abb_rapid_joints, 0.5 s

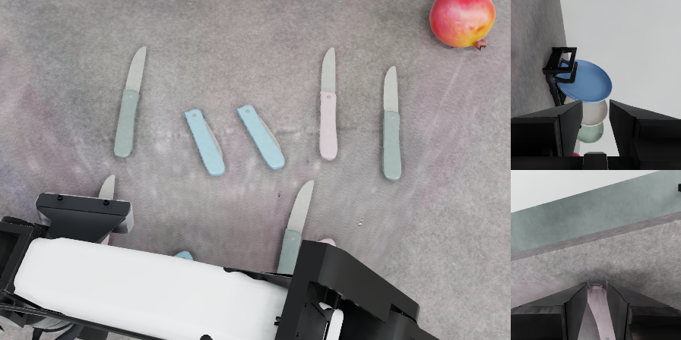R joints 73 139 116 -66 8 87, 161 146 19, 14 -3 -99, 25 97 1, 19. L joints 17 98 14 84 38 91, 364 297 142, 93 -37 0, 1 0 100, 26. Camera 2 -15 723, 41 -2 -91, -1 -100 2
T_ROB_R: MoveAbsJ [72.5,139.0,116.0,-66.1,7.6,86.8], vmax, fine, tool0;
T_ROB_R: g_MoveTo 18.9;
T_ROB_L: MoveAbsJ [16.7,97.6,14.4,83.8,38.2,90.5], vmax, fine, tool0;
T_ROB_L: g_MoveTo 25.6;

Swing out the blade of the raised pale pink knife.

T_ROB_R: MoveAbsJ [72.5,139.6,115.9,-66.5,8.5,87.0], vmax, fine, tool0;
T_ROB_R: g_MoveTo 0.0;
T_ROB_L: MoveAbsJ [16.8,97.7,14.4,83.1,38.6,90.2], vmax, fine, tool0;
T_ROB_L: g_MoveTo 26.0;
